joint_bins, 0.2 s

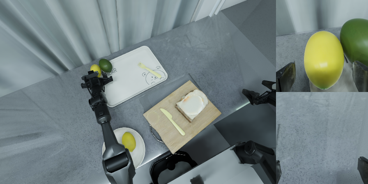R joints -47 51 -41 49 51 -65, 251 -380 153, 82 -5 -57, -6 -100 0, 99. L joints -3 139 -123 -17 19 17, 676 236 48, 85 -14 -50, -16 -99 0, 66. Camera 251 194 763, 32 -15 -94, -44 -90 0

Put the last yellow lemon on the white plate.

128 128 128 128 128 128 255 127 144 101 137 138 118 168
